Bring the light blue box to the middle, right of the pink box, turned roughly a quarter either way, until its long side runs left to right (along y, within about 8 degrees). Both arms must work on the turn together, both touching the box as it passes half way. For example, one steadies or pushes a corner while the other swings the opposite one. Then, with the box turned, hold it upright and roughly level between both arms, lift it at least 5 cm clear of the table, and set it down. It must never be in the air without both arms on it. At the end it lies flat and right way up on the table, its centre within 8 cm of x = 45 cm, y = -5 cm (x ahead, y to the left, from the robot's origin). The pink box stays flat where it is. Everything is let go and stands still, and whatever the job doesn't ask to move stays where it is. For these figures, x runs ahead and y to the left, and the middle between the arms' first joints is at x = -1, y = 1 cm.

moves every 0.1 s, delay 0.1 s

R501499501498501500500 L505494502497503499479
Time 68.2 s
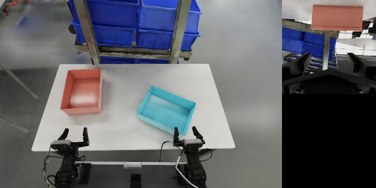C559 R560706324494513599400495495086 L416707322496514599400503496086

R502498502495501501500 L510489504495505499479
R505495506489503501500 L523475513489511498489
R508488510485505502500 L534454521487516497500
R511477514485506503500 L544443531487517498500
R512472517485507503500 L549445537486517498500
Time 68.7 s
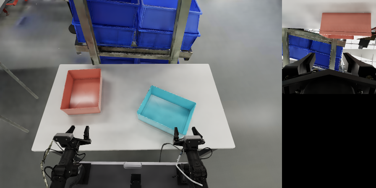C559 R561710325496529596400494498086 L423705325509531595400505507065

R513474520484508504500 L553455540487515499500
R514477522483508504500 L555462542488513500500
R516480524483509504500 L557469541490510502500
R517482525483510504500 L559473540491509502500
R519484526483510503500 L561479537493508503500
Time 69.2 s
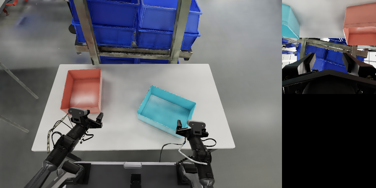C559 R566706333504558582401490512086 L447695342527555579404508527065

R520486527483510503500 L562484535494508504500
R522490527484510503500 L562489530495507504500
R522493527483511503500 L563492528496507504500
R523498527483511503500 L563497523497506504500
R523501526483511503500 L562499519498505505500
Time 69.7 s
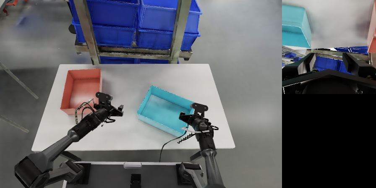C559 R572708343509577563404491526086 L471700354530567568407506535065

R524504523484510502500 L559502515500504505500
R524507521483510502500 L556503512500504505500
R522506516485509502500 L546500509502503504500
R519505513487508501500 L538495506503502503500
R515499507492506500500 L525486505504500501500
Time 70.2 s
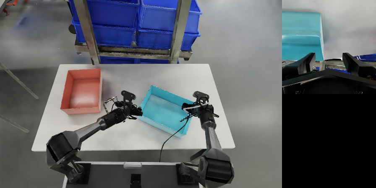C559 R579718353511592537408495540086 L496716358528576558410499543065

R512494503495505499500 L516478505505499500500
R509488499498503499500 L506470505505499499500
R508484497 L501465505506499498500
R507483496 L499463505506499498500
R505483496 L498463504506499498500
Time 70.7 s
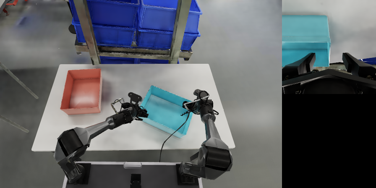C559 R581721355511594532410496543086 L500720358526578557410499544065

R505483497 L498462504506499498500
R505482497 L498463504506499498500
R504485497 L498467503506499498500
R503489497 L499476501504499498500
R502493498 L499487500
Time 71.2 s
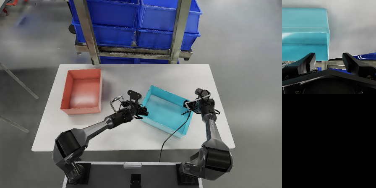C559 R582717355512594532410497543086 L500712359527575561410498543065

R501497499 L499495501
hold
hold
hold
R501505502 L502506503
R501511504 L503513505499500501500
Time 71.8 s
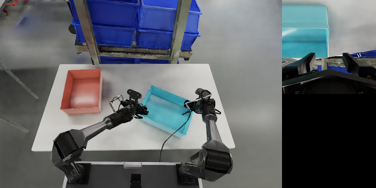C559 R582716354513594532410497543086 L500711359527574561409498542065

R502520506 L506525509497501501500
R503529508 L508535512496501502500
R503534508 L508540513496501502500
R503534508 L507541513495500501500
R502529506500501500487 L505535511496500500500
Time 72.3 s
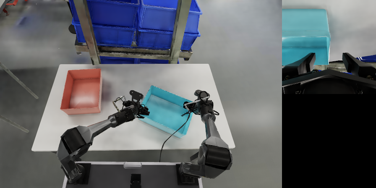C559 R583725356513594532410498543086 L502723363525578558410497543065

R502526505501501500487 L504530510497500500500
R501520504501501500476 L503521507497499500481
R501516503501500500481 L502514506498499500482
R500510502500500501460 L500507504499499499460
R500507501500500501460 L499504502499499499460
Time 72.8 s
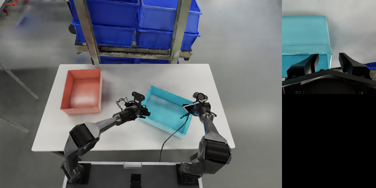C559 R584731357513594533410498543050 L503730365524579556410496544041

R499506501500500501460 L499503502499500499466
R498505501500500501476 L499503502499500499485
R498505501500500501492 L498504501
R499506500 L496504502
R499505499 L496504502
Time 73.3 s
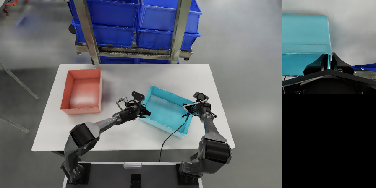C559 R584731358513593533411496546003 L504730365525579556409499542003

R499505499 L496504501
R499505499 L496503501
R499504499 L497503501
R499504498 L497503500
R500504498 L497503500
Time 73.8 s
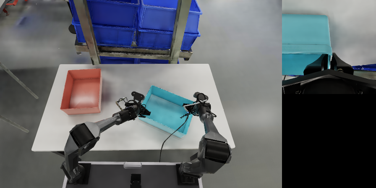C559 R584731358513593534411495546003 L504731365526579555409500542003

R500504498 L497503500
R500503498 L498503500
R500503498 L498502500
R500503498 L498502500
R500503498 L498502500
R500503498 L498502500
R500503498 L498502500
R500503498 L498502500
R500503498 L498502500
R500503498 L498502500
R500503498 L498502500
R500503498 L498502500
R500503498 L498501500
R500503498 L498501500
R500503498 L499501500
R499500494498501499498 L499497502500502501498
R499497491498503499498 L500493504500504501498
R496495481498508499498 L501489511501509500498
R494493471497513498498 L504484515501514499498
R493494461496518498498 L507485520501518498498
R493495455496521496498 L511486522501521496498
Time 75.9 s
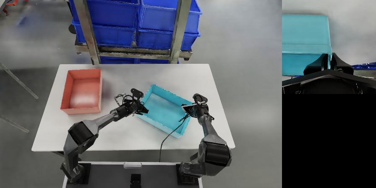C559 R581731354515593533416494554003 L502729369530580552414499551003

R492495453496523495498 L515485523502523495498
R492496452495524495498 L518484522502523495497
R492496452495524494498 L522481521502523494497
R492495452495525493498 L526479519502523493497
R491495452495525492498 L530477517502523492498
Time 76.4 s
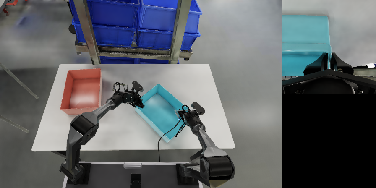C559 R572731338524594525439495579003 L503730379546582535438502578003

R491494453495525491498 L533475515502523491498
R492493455495525490498 L536472512502522490498
R492493458495524489498 L537470510502522490498
R498493465494520489498 L535470506502517489498
R504493471494515489498 L532470502502512489498
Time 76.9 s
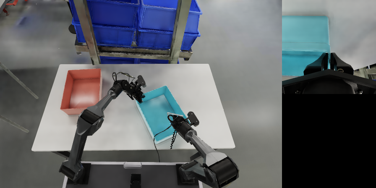C559 R563731326531594516464496593003 L508730385555582518465504593003

R512493484494507490498 L522471500502503490498
R517493494494501490498 L515471500502496490498
R521493510494492491498 L502473502502487490498
R523494524494485492498 L490476503502481491498
R522493535495480493498 L482478503502476492498
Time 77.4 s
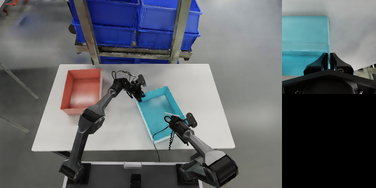C559 R561731327532593515465497593003 L507730385556581517465504594003

R520493540495478494498 L478479503502474492498
R516492543496477494498 L477480501503473493498
R512491545497476495498 L477482500503472494498
R508489546498476495498 L477483499504473494498
R506487547499476496498 L478484498505473495498
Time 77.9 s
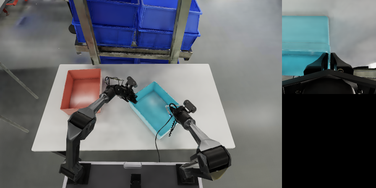C559 R563731346526594524437498578003 L493730384547582534437504577003

R502486548500476496498 L479485496505473495498
R499484549501476497498 L480486495506474495498
R495482550501476497498 L481487494506475496498
R492480550502476498498 L482489492506475496498
R489478550503476498498 L483491490505476497498
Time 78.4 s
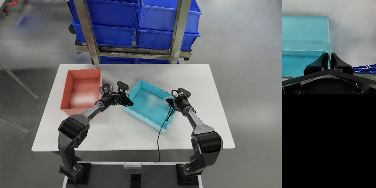C559 R560731366516594530415498552003 L480730379530583548414502550003

R487477549503476498498 L483493487505477498498
R484474548504476498498 L483494485504477499498
R481473547504476498498 L483495483503477500497
R479472543504477498498 L483496481502478501497
R476471540503478499498 L483496480502478502497
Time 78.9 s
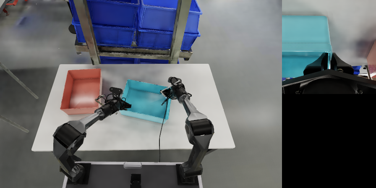C559 R550731386503594534402496521003 L471730373509581558402498518004

R481471530504482499498 L487496483502482502497
R486471522504487499498 L489496487502486503497
R494466511504492499498 L495488492502492502497
R499461505504496499498 L498481496501496501497
R502453501504498499498 L501471498
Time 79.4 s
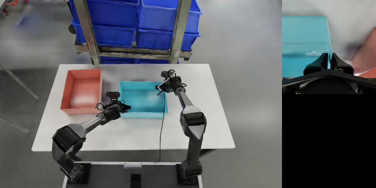C559 R542731397496594533400495502003 L467730368497580560400497499004

R505446499504499498498 L504462500502499500497
R505442499504499498498 L505457501
R505442499504499498498 L506455500503500498497
R506447498504499498498 L506460500503500498497
R506453497504499498498 L507465500503500498497
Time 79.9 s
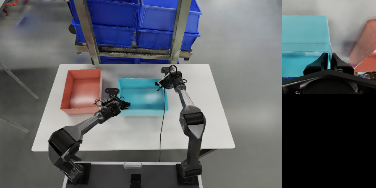C559 R541722397495595532400495501003 L466720368496581559400496498004

R507461497504499498498 L507473501503500498497
R507466497504499498498 L507479501504501498497
R507468497505499498498 L508482501504501498497
R507469498505499498498 L508483502504501498497
R507469497505499498498 L508483502504501498497
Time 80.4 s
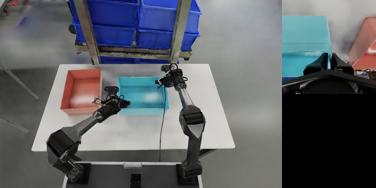C559 R541719397495595531400495501003 L466717368496581558400496498004

R507469497505499498498 L508483502504501498497
R507472497504499498498 L507485502504500498497
R505478498504499499498 L505489502503500498497
R503487499 L502495501
R500494499 L501500501
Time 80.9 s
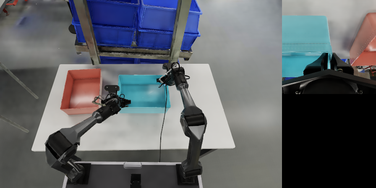C559 R543712397497594534400496501003 L468712368497579561400498499004

R498498500 L500503500
R498500500 L499503500
R498500500 L499503500
R498500500 L499503500
R498501500 L499503500
R498501501 L499503500
L498503500
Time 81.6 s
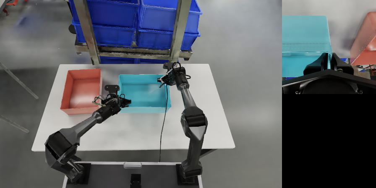C559 R544711397497594535400496501003 L468711368498579561400498499004

L499503500
L499502500
R498509503 L498508502
R498517504499500500498 L497514504
R496529508 L496525507
R494538510 L495533509
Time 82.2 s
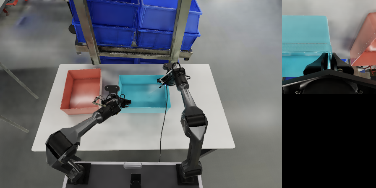C559 R543715398496594535400496500003 L468715369498579561400498499004

R494542511 L493536510
R493543510 L493535511
R494536509 L494528509
R496531507 L495522507
R497523504 L497514504
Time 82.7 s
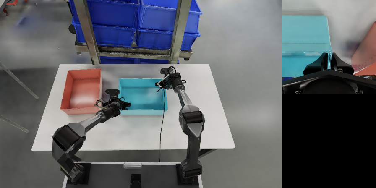C559 R541729401496594534400495500003 L466729372497579561400498499004

R498517502 L498509502
R499514501 L499505501
R499514500 L499504500
R499514500499501499538 L499504500499499499537
R499514500499501499538 L498504499499499499537
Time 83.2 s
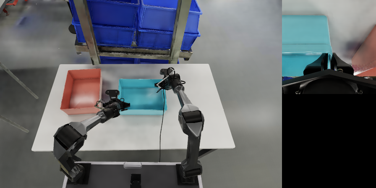C559 R542731401497594535400498495013 L465730374497578563400495502013

R498512501499506502527 L500504498498497497526
R496508502499511506507 L503503496498495493507
R496505502499512507500 L504502496498494493500
R497503501500511506500 L503501497499495494500
R497500501500510505500 L502500498499497496500
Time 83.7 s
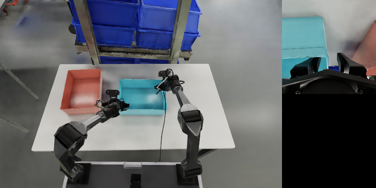C559 R542734401498594534400501493039 L464731373497579561400496500039

R498494501501508504500 L502495498501499498500
R498489499502505503500 L502489499
R499476496504503502500 L501475496505500500500
R500462492506502502500 L501461493507500500500
R500451483509502502500 L501452483509501500500
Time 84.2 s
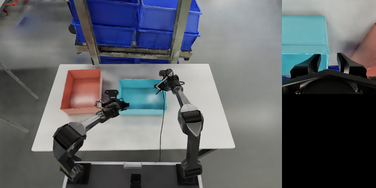C559 R541731401498593536400498498039 L465728373497578563400498498039

R500447474510502501500 L501448474510501501500
R500452467510502501500 L500453466510501501500
R501457464510502500500 L500458462510501502500
R502470471507502500500 L499470469508501502500
R502481479505502500500 L498479478506500502500
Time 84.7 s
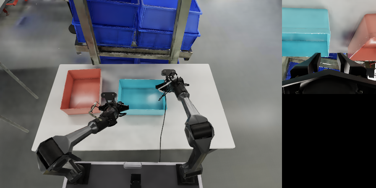C559 R541712389496588547400497498039 L466710361499570571400500498039

R502491490503501500500 L498489489504500503500
R502498497 L498495496502501504500
R502500502 L498498500502501504500
R502501503 L498499502502501504500
R502501503 L499499502502501504500
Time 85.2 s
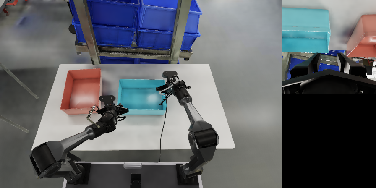C559 R541708384496587549400497498039 L466706356499568573400501497039

R502501503 L499498502502501504500
R502501502 L499499502501501503500
R501501502
hold
hold
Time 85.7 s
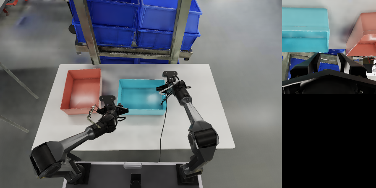C559 R541708384497587550400497499039 L466706356498567574400499498039

hold
hold
hold
hold
hold
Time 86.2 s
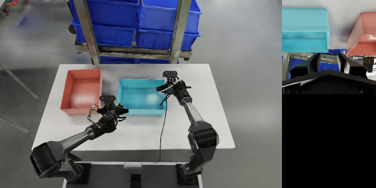C559 R541708385497586550400497499039 L466706356498567574400498499039

hold
hold
hold
hold
hold
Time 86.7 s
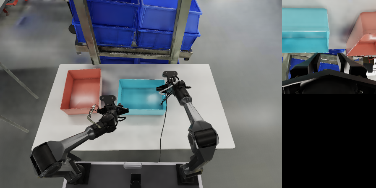C559 R541708385497587550400497499039 L466706357498567574400498499039

hold
hold
hold
hold
hold
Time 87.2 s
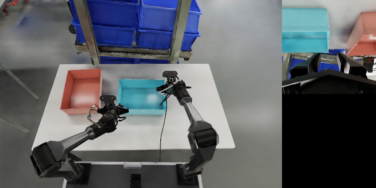C559 R541708385497587550400497499039 L466706357498567574400498499039

done
